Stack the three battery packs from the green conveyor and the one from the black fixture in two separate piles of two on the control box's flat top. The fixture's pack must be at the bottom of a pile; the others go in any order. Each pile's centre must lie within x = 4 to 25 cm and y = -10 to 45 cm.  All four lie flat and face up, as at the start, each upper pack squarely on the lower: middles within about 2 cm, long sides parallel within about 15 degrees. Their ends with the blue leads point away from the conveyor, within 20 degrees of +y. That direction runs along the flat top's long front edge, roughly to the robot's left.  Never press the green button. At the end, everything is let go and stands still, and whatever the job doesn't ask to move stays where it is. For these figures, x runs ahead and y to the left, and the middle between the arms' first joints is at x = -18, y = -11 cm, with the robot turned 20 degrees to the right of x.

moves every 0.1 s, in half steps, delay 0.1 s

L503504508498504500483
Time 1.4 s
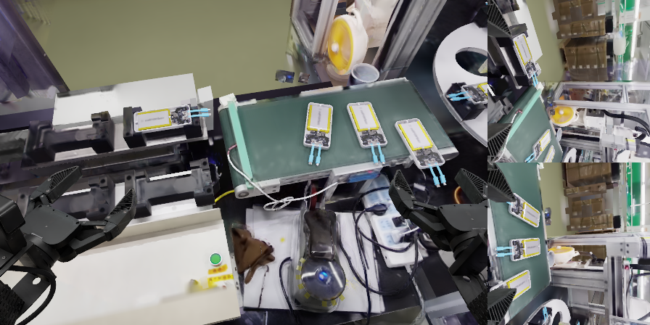C558 R585623324498527596600500502108e587652201 L445622320537524590593501462109e425639189

L508506515496506503483
L517512532490514503486
L523518547485520506493e420480585
L523518557485522510500e412468600
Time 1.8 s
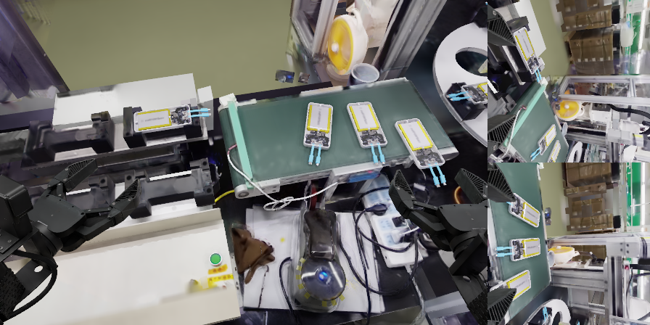C558 R585623324498527596600500502108e587652201 L448624324542530585590500456092e418637196

L523520557483524511500
L525522557481524511500
L521522559484524513500
L521524559482524515500
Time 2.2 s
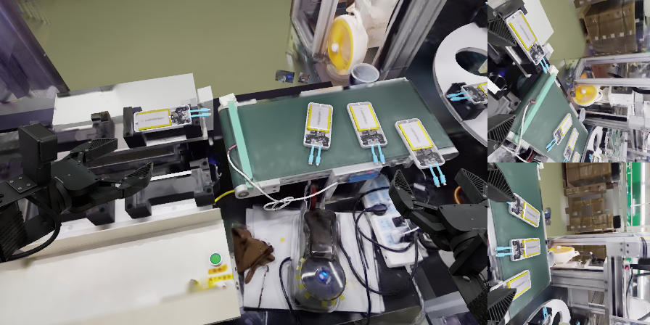C558 R585623324498527596600500502108e587652201 L452629336553544573581501441092e402628217

L517526560482524517500
L513524559483524519500
L509526559481524521500
L505526558483524523500
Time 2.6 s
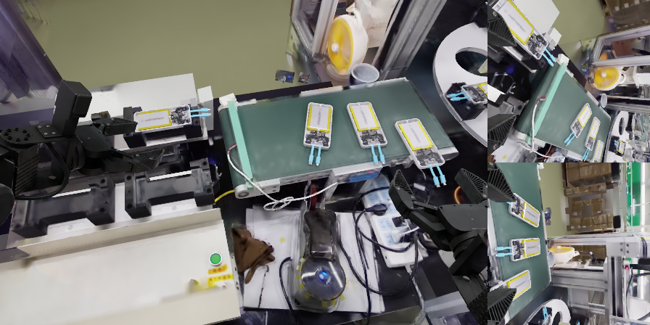C558 R585623324498527596600500502108e587652201 L456635347558559555568501427092e394612238

L501524559486522524500
L501522557486522524500
L504516556486522524500
L502518552488520526500
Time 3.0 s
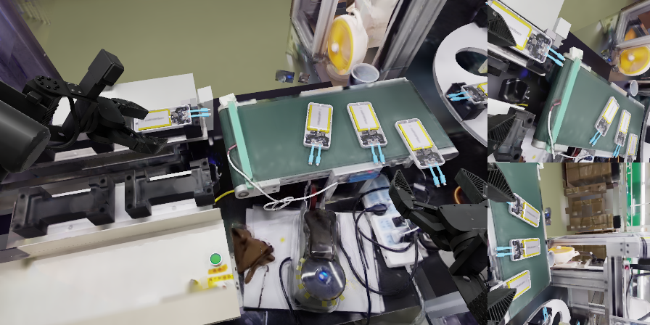C558 R585623324498527596600500502108e587652201 L456641358554575537555502416092e397601258

L500518551488520526500
L493520548488518528500
L489520548490518528500
L487522545490518530500
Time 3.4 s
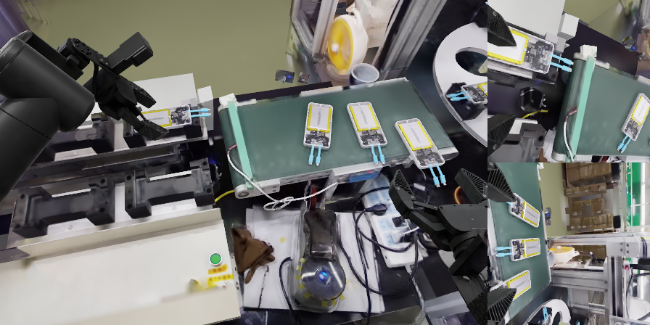C558 R585623324498527596600500502108e587652201 L454646368542588523541504409092e408597273

L482522541491516532500
L491512524494510517500
L489510522496508515500
L481514523497508521500
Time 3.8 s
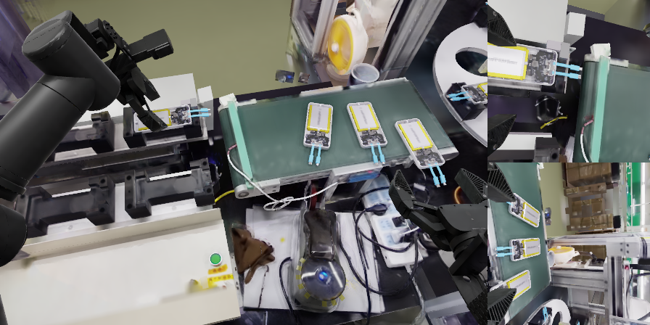C558 R585623324498527596600500502108e587652201 L452649374528595514531505405092e419593283

L487514522497510521500
L492506511498506510500
L491506509497502509500
L489506510498504510500
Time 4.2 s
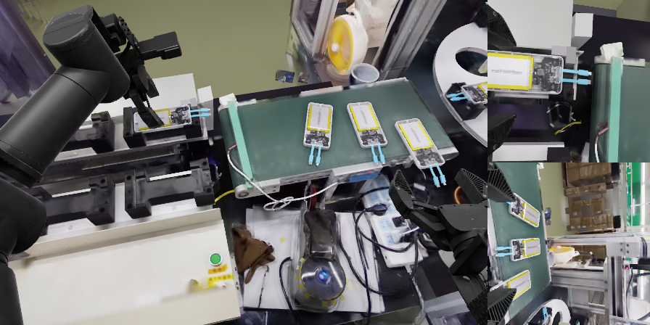C558 R585623324498527596600500502108e587652201 L449652378518598511526506404092e425591287

L491506509498506510500
L489506510500504510500
L491506509500502510500
L493506509498504510500
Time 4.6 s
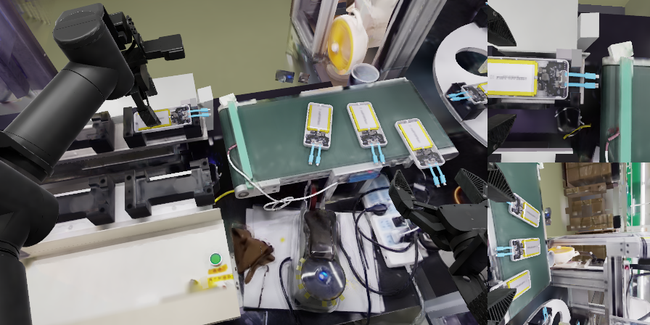C558 R585623324498527596600500502108e587652201 L447653380511599510522507403092e429590289

L493506507497504509500
L497502505
hold
hold
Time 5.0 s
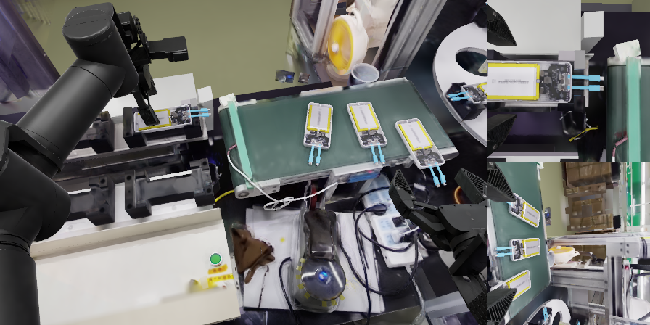C558 R585623324498527596600500502108e587652201 L446654381507599508521507402092e433590291

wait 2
L506514501
L514530502
L516546500500502500500
L512552500
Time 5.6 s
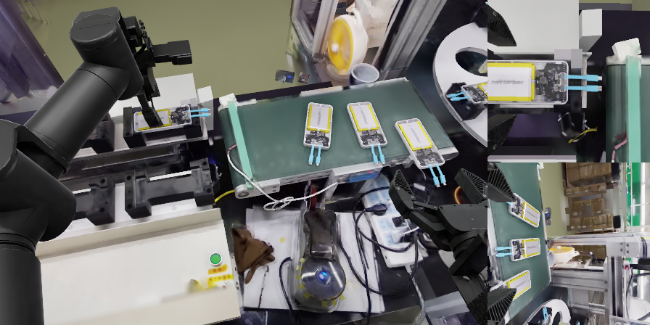C558 R585623324498527596600500502108e587652201 L448658382506599509520507402092e434591291

L506532499
L504514499
L502506502
L502504502500500498460
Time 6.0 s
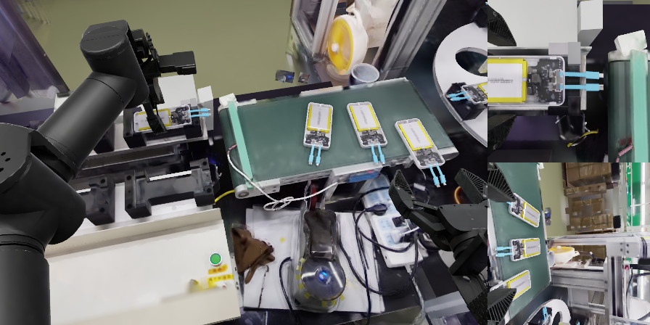C558 R585623324498527596600500502108e587652201 L448663382506599509519507402092e436593291

L502502500500500498460
L502500500500500498464
L502500500500500500481
L502500500500500500482
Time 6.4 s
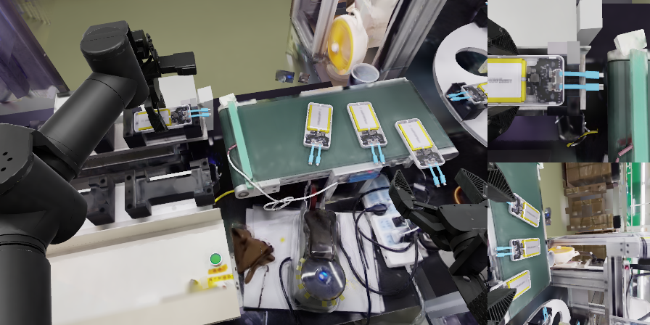C558 R585623324498527596600500502108e587652201 L449664382507599508519507402068e436593291

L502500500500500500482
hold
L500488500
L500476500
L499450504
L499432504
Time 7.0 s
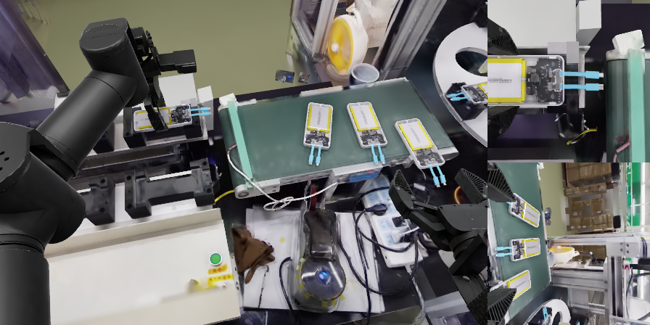C558 R585623324498527596600500502108e587652201 L449661381507599507519506402068e436592291

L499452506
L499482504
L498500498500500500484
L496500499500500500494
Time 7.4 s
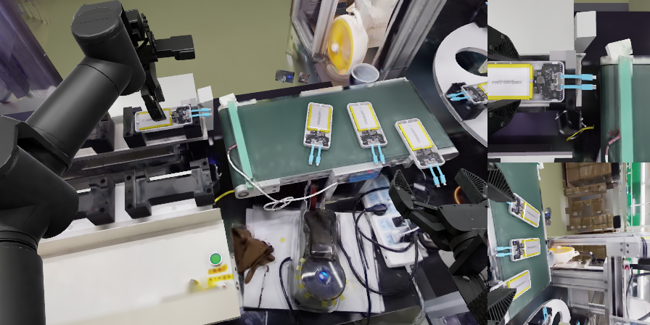C558 R585623324498527596600500502108e587652201 L449654382507599508519507402053e435589291

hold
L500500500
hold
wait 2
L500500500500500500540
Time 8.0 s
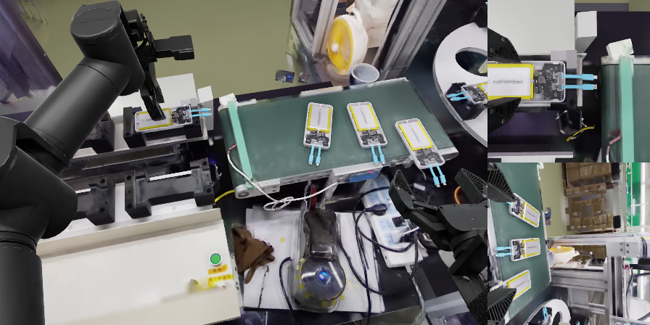C558 R585623324498527596600500502108e587652201 L449654382507599508519507402050e435589291

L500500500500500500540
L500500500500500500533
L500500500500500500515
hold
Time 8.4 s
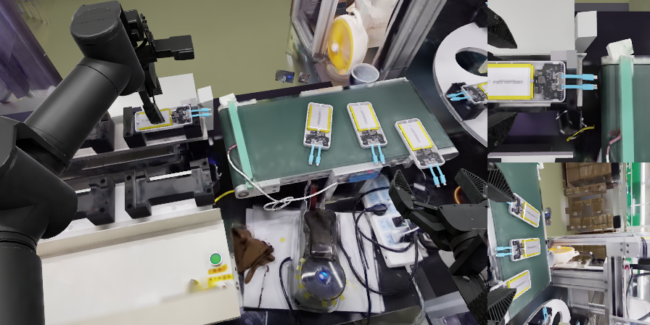C558 R585623324498527596600500502108e587652201 L449654382507599508519507402089e435589291

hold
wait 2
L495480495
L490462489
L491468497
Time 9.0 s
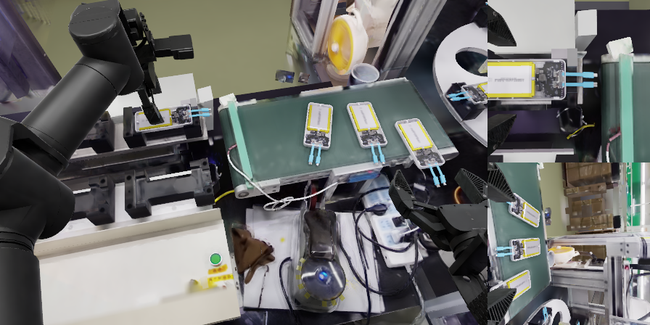C558 R585623324498527596600500502108e587652201 L448652381507599508519506402092e434589291

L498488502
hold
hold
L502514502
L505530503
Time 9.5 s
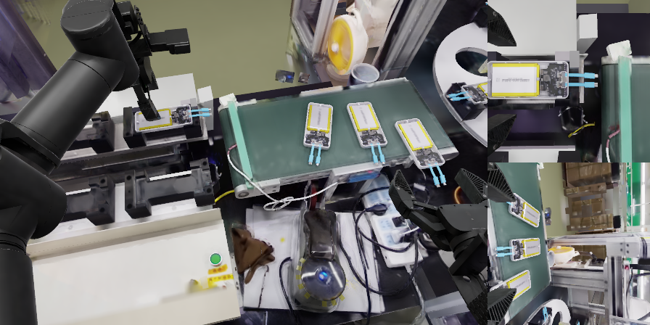C558 R585623324498527596600500502108e587652201 L448649381507599508519507402092e432588291

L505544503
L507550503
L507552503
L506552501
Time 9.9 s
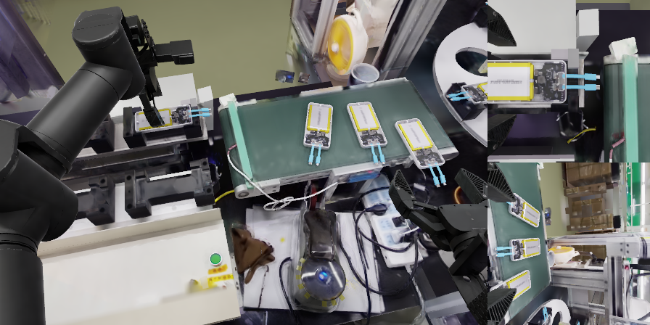C558 R585623324498527596600500502108e587652201 L449657382507599509519507402092e435591291

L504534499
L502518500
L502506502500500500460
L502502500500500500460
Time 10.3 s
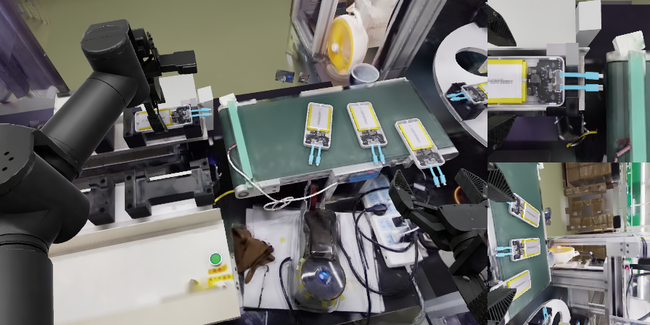C558 R585623324498527596600500502108e587652201 L449663382507599508519507402089e437593291

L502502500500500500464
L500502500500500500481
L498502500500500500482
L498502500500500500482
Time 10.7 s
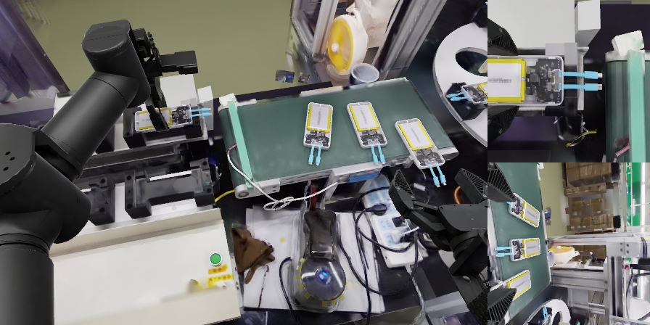C558 R585623324498527596600500502108e587652201 L449663382507599508519507402068e437593291

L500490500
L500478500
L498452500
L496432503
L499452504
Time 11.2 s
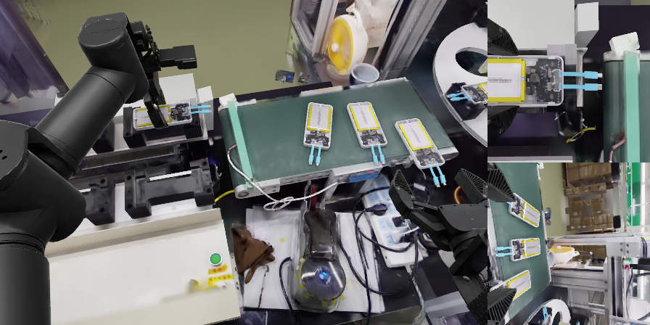C558 R585623324498527596600500502108e587652201 L449658381507599507519506402068e436592291

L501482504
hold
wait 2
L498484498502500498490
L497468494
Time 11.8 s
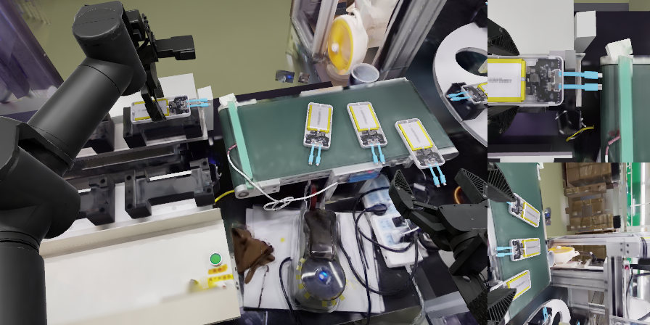C558 R585623324498527596600500502108e587652201 L449653382507599508519507402068e434590291

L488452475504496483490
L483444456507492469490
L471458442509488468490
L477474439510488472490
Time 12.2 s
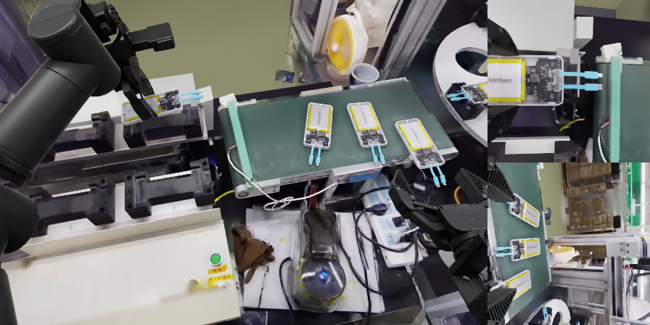C558 R585623324498527596600500502108e587652201 L446645375521597512525507403068e420590284

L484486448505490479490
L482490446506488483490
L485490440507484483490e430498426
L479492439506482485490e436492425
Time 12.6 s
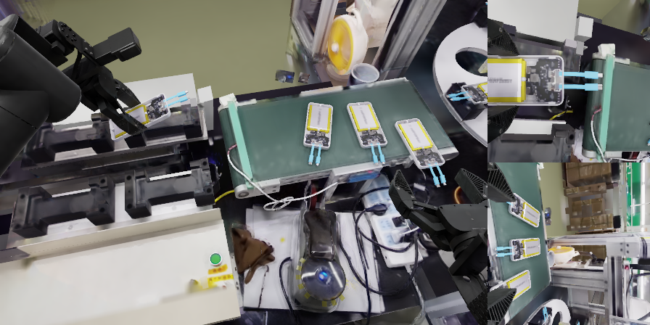C558 R585623324498527596600500502108e587652201 L442642363534592520535507407068e404593270

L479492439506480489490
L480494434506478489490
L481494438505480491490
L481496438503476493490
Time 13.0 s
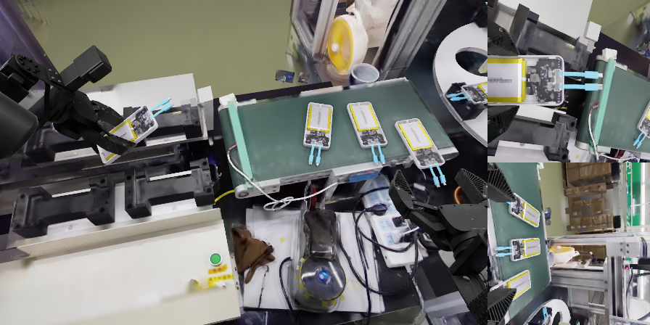C558 R585623324498527596600500502108e587652201 L438640351539587529550507414068e392589254

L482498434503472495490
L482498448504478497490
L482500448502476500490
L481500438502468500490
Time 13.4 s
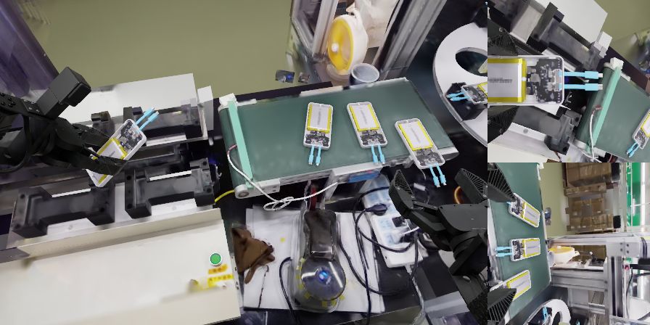C558 R585623324498527596600500502108e587652201 L435640339536585539566506425068e386577240

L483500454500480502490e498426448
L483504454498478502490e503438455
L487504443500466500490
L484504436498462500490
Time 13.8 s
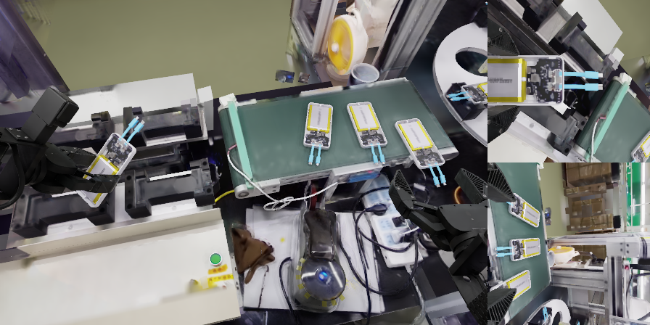C558 R585623324498527596600500502108e587652201 L432640328527585546580507440068e386563229

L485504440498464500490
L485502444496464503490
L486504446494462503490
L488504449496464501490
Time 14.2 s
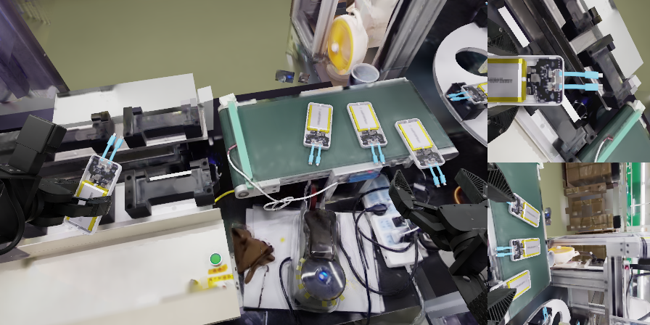C558 R585623324498527596600500502108e587652201 L428641316512586549593507465068e388554218

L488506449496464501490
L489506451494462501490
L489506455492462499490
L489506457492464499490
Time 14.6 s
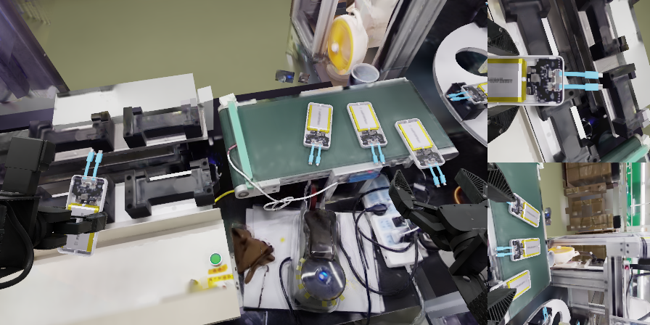C558 R585623324498527596600500502108e587652201 L426642305498588547599507492068e390548212

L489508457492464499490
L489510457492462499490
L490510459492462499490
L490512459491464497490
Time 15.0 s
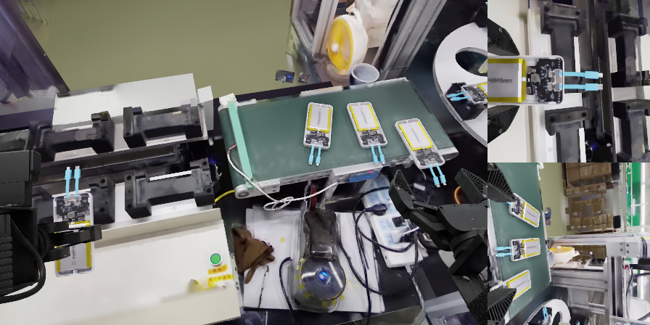C558 R585623324498527596600500502108e587652201 L423644297486591539598507519068e392546210

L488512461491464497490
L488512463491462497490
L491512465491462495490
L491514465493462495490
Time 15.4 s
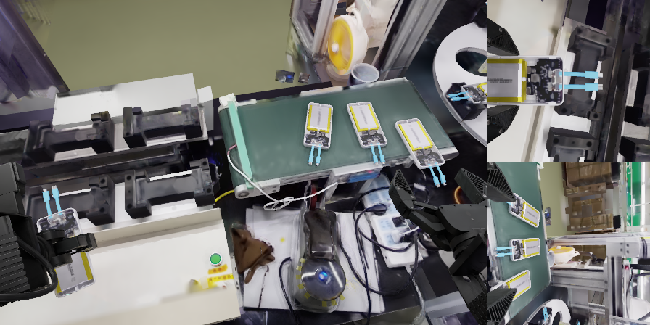C558 R585623324498527596600500502108e587652201 L421646289479593529589506545068e392545209

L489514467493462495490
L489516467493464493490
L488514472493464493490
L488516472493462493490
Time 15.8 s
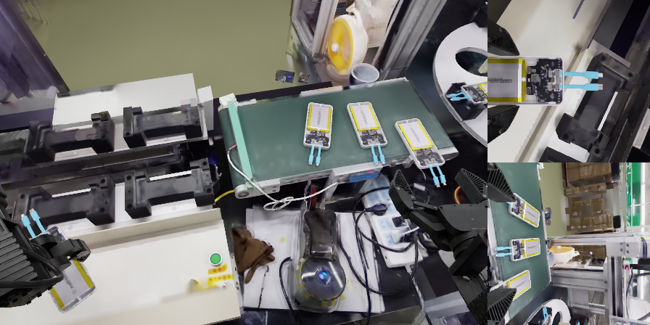C558 R585623324498527596600500502108e587652201 L418649282476596517574506567068e392546209

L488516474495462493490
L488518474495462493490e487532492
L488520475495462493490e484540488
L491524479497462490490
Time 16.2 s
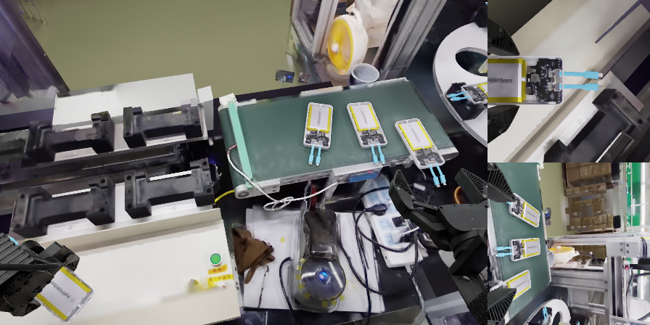C558 R585623324498527596600500502108e587652201 L415652276478597507552506585068e390549208

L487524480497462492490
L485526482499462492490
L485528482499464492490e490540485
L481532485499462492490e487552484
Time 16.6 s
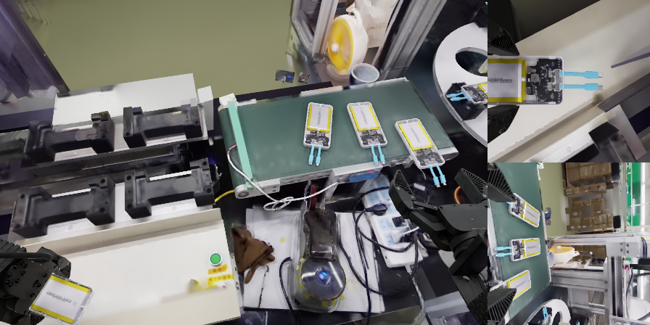C558 R585623324498527596600500502108e587652201 L413657272483598499527505596068e389554207

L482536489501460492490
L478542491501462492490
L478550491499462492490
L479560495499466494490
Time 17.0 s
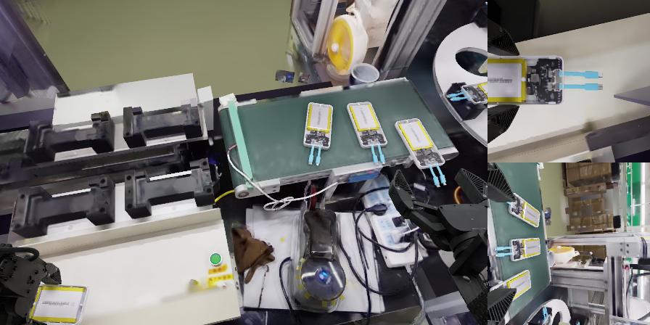C558 R585623324498527596600500502108e587652201 L408665269488599495500505600068e386564205

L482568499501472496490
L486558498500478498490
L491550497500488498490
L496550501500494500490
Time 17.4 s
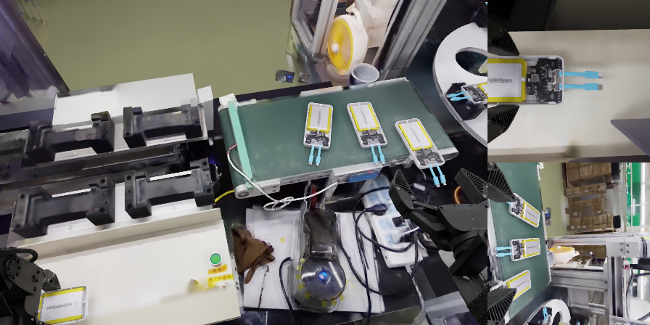C558 R585623324498527596600500502108e587652201 L405677269492599494482504598068e385574206

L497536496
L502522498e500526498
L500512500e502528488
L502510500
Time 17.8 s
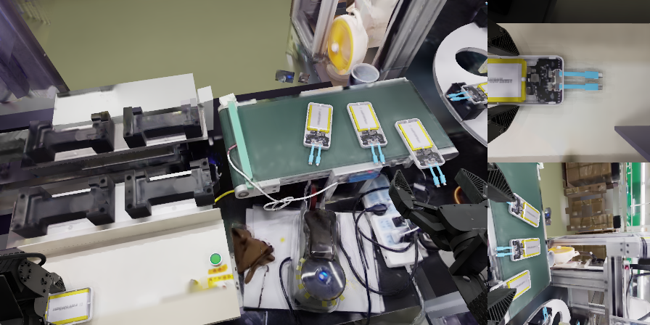C558 R585623324498527596600500502108e587652201 L404684269491599494481505598068e384578208

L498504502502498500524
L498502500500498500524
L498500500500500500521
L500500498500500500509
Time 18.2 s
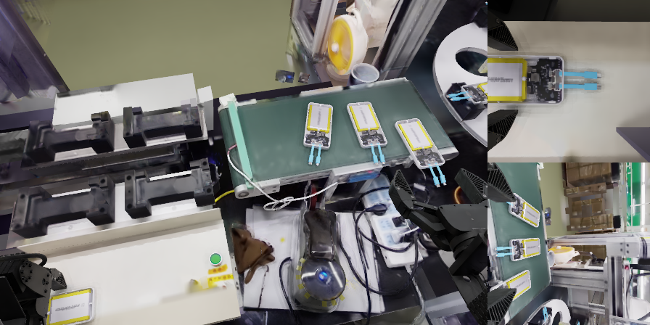C558 R585623324498527596600500502108e587652201 L404684269492599494480504598086e384580207

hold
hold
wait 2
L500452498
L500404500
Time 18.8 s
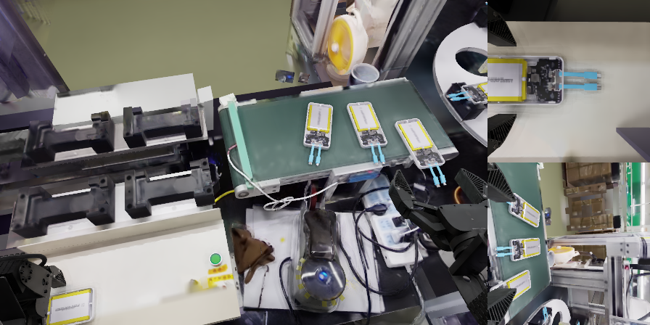C558 R585623324498527596600500502108e587652201 L404683268492599493480505598091e384580207

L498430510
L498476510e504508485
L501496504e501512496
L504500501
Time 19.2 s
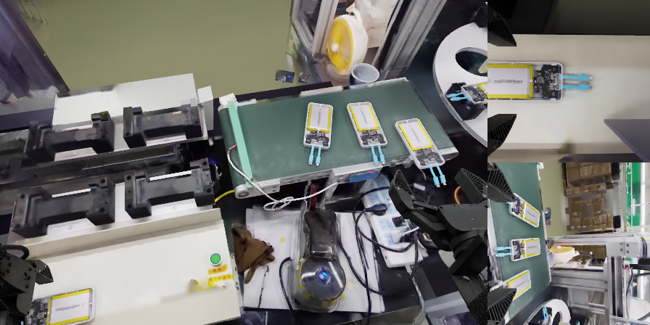C558 R585623324498527596600500502108e587652201 L404672269491599494480504598091e386578201

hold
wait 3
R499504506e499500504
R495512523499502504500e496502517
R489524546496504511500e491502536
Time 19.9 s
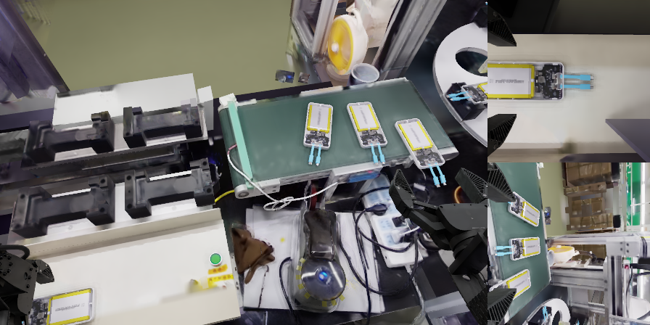C558 R585624325499528596600500501108e586652203 L404672269492599494480504598091e386579201

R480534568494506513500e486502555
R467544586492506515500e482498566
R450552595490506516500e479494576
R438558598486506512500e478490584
